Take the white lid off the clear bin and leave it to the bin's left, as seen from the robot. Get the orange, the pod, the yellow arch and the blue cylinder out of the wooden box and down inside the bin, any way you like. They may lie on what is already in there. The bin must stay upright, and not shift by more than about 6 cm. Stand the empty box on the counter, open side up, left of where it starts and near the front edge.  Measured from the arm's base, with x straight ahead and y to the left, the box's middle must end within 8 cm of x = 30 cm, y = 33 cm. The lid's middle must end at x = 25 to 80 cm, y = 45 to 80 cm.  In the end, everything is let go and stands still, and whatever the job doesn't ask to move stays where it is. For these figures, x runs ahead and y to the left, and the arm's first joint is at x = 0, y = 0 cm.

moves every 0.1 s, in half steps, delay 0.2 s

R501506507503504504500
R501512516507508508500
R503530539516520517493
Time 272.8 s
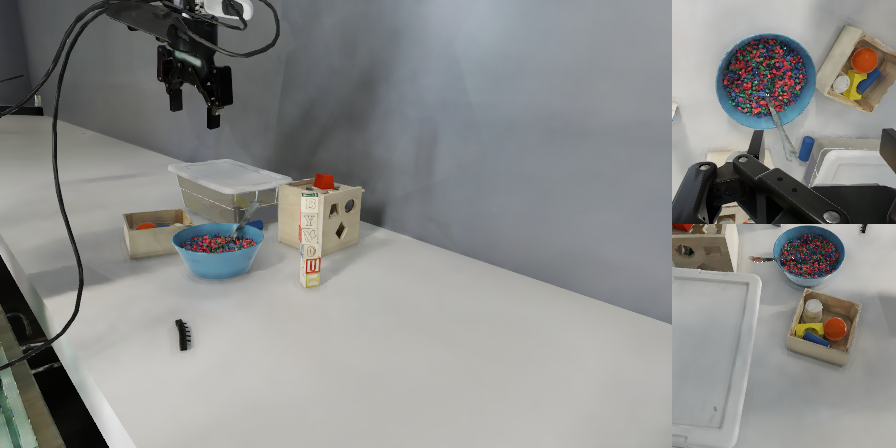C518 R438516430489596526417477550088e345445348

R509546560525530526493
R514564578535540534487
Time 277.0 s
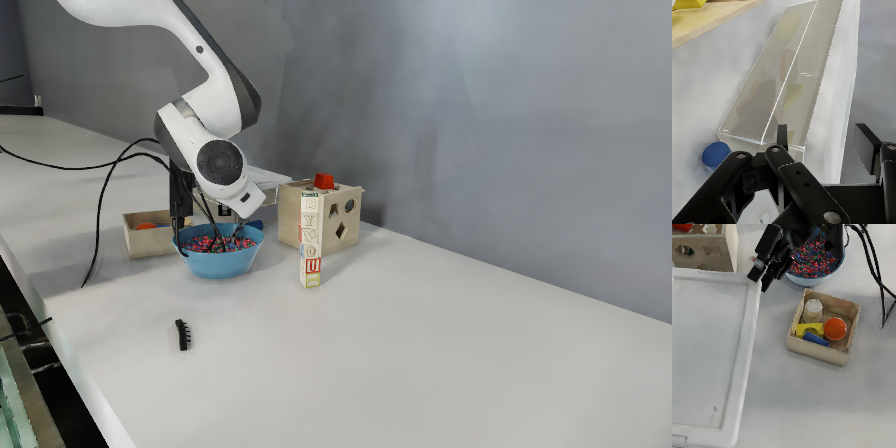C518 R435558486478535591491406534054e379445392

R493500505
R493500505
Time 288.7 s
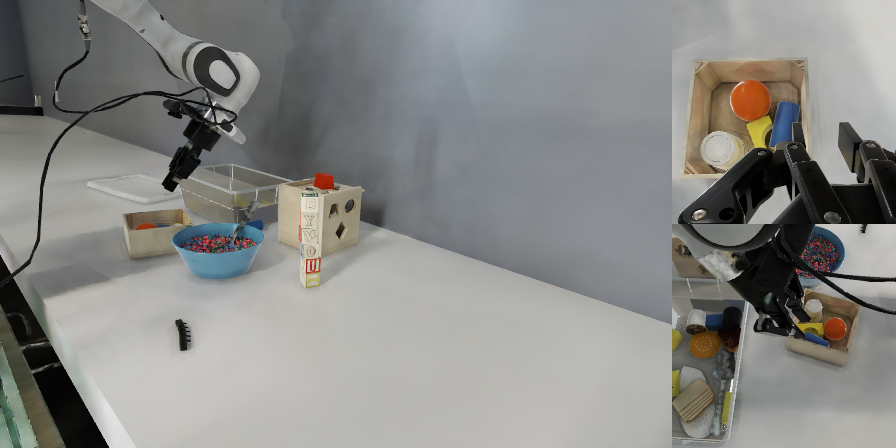C518 R402559484451582470449501586032e376453414

R496498503
hold
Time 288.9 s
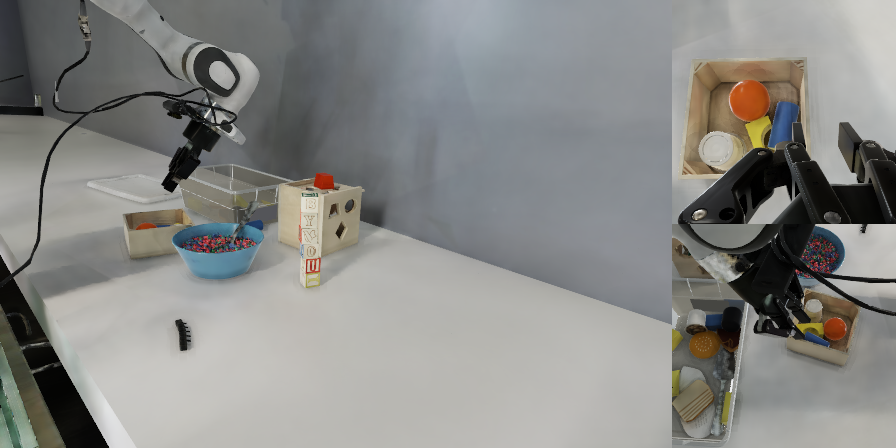C518 R402559484451582470449501586032e376453414

hold
hold
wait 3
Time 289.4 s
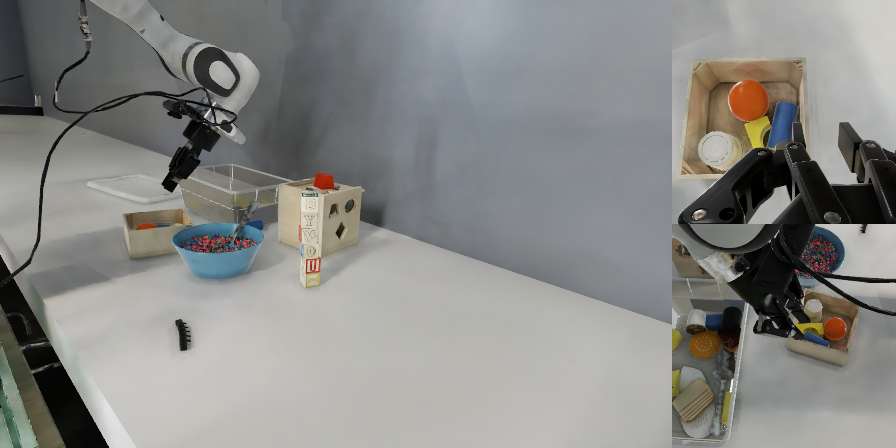C518 R402559484451582470449501586032e376453414

hold
hold
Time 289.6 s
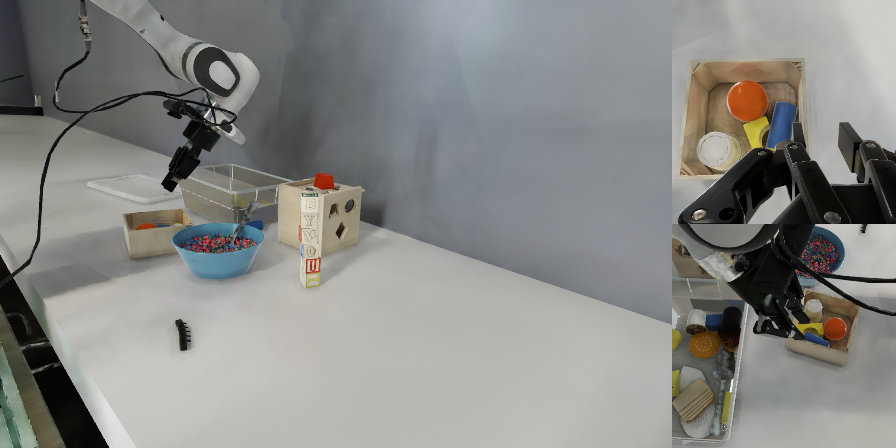C518 R401559484450582470449500586032e376453414

hold
R499504497
R499510497
R497524496
R495538496
R495554496
R496564498501502498500
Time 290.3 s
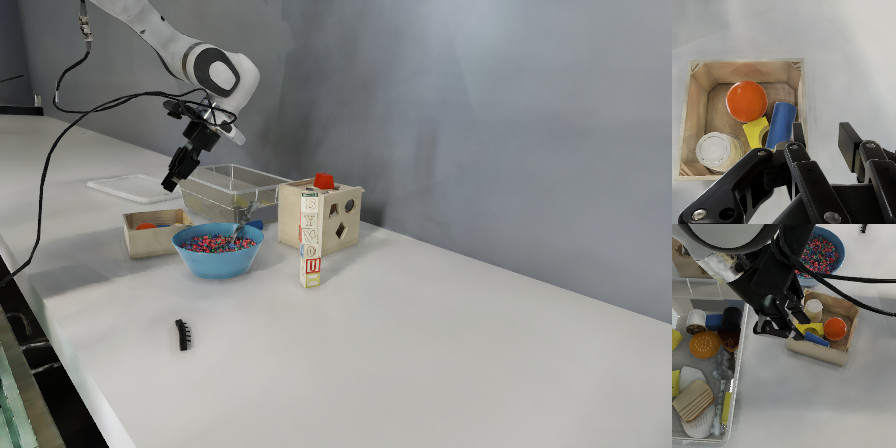C518 R401560484450581470449500586032e376453414

R496566498
R496564498
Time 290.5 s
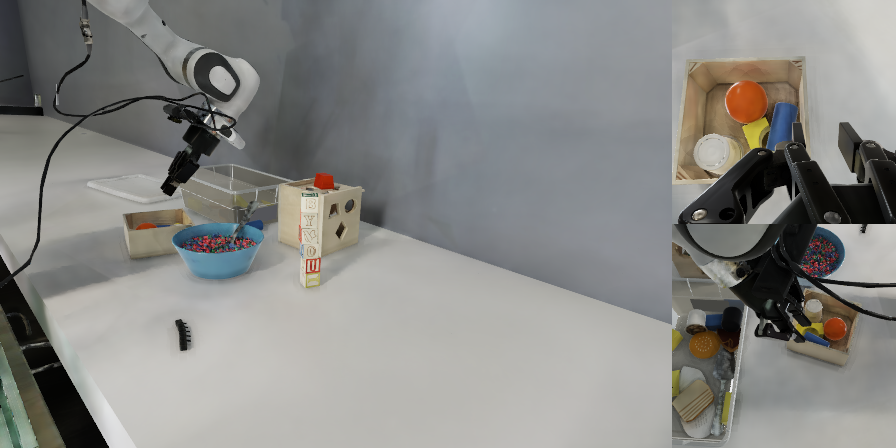C518 R401562484450581470450501587032e376454415

R497554496
R498548495
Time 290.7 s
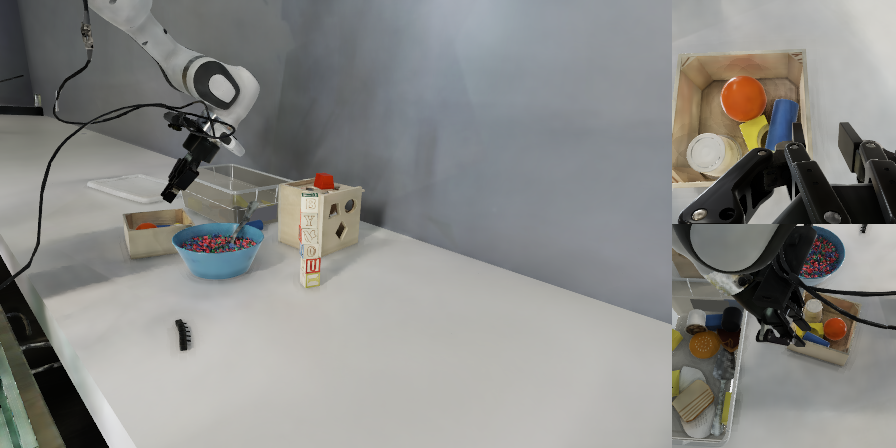C518 R400568484450581469451502587032e377455417

R499540493505498498500
R499534493507498499500
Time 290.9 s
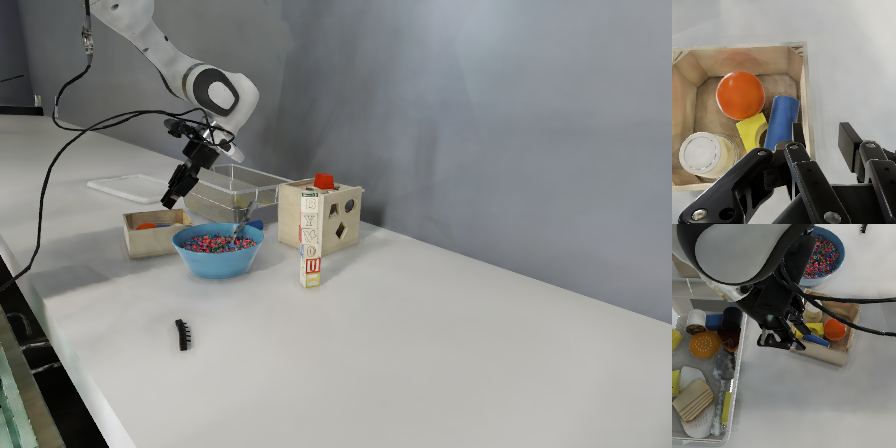C518 R400571483450581469451502587032e377456418

R499526493507498499500
R498520495505498498500
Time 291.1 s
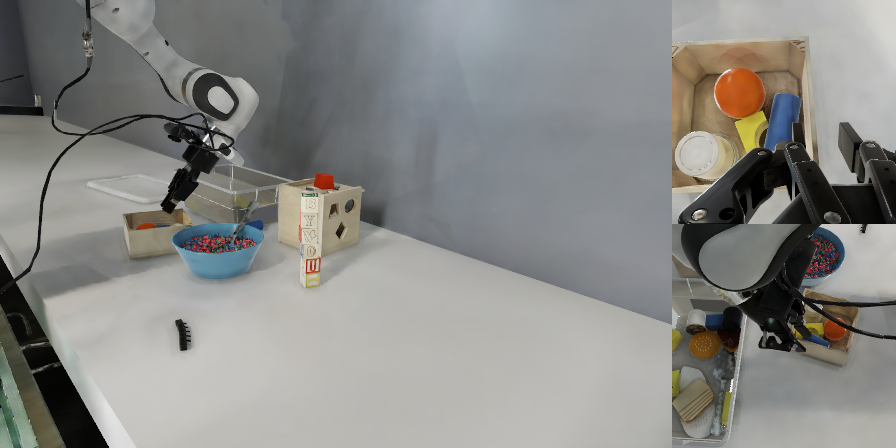C518 R400572483450581469451502587032e377456418

R500516496505498498500
R499514497505498498500
